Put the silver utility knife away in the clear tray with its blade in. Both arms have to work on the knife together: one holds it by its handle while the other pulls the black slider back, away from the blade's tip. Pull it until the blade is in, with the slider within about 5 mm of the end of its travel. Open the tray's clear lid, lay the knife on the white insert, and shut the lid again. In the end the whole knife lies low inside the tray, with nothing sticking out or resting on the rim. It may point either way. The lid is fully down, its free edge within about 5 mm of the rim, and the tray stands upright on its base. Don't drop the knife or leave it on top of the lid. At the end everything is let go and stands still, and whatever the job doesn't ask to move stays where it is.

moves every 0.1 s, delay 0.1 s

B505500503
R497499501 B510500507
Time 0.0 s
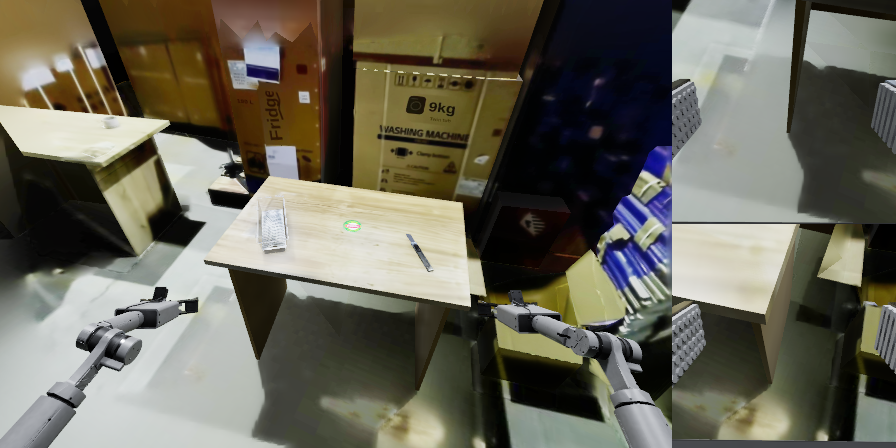C540 R619685389503567574600498498082e618631254 L400685393503568574600499497081e393630259 E500539

R497499501 B514499510
B517499511
B518499513
B518498513
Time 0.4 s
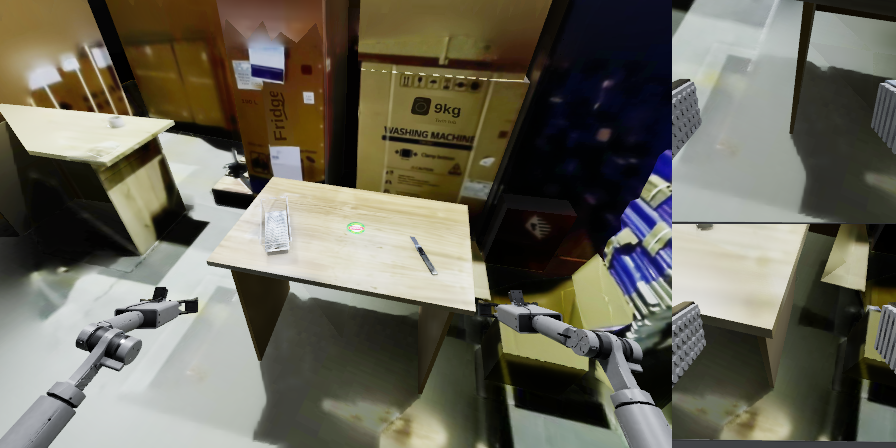C540 R610686391501567574600498501082e612632256 L391686390501568574600499500081e388631255 E500539

B518498513
B517498513
B517498513
B517498513
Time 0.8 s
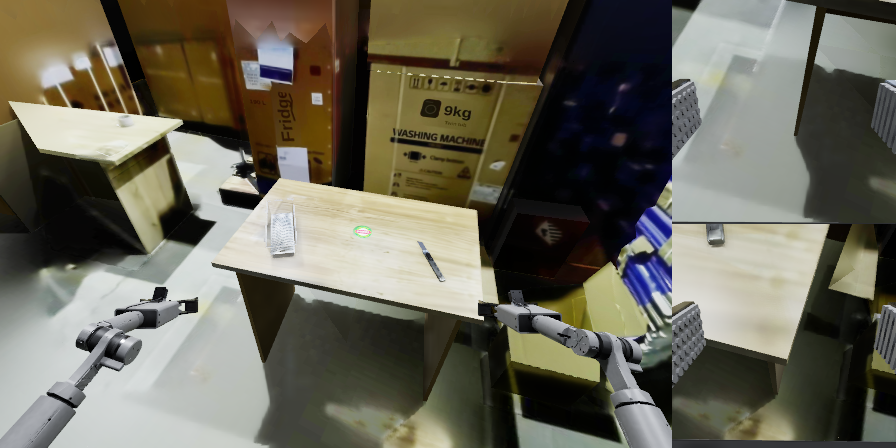C539 R611686392501567574600498501082e614633256 L392687390501568574600499500081e389632255 E500539

B518498512
B518498512
B518498513
B518498513
